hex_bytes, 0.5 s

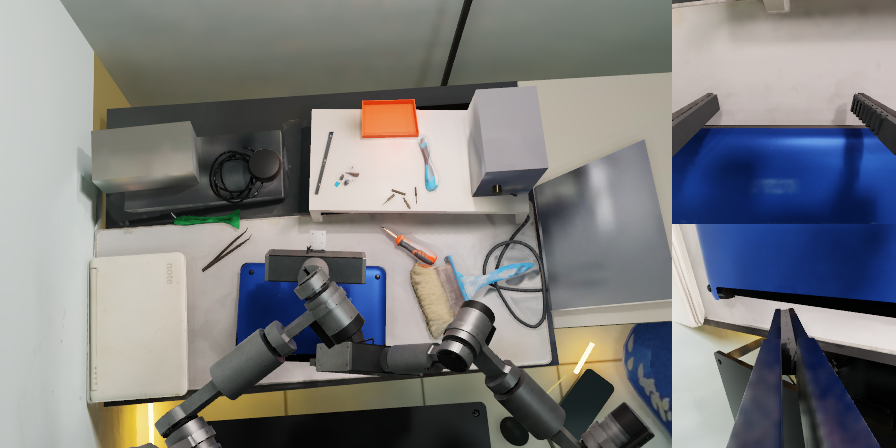R -36 1265 91, -65 76 3, 76 65 -2, 0. L -35 1283 284, 1 94 34, 100 0 -3, 92. Camera 1310, 0 97 26, 100 0 0

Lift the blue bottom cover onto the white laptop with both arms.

80587B8A5800800800FFF800800800800800800000
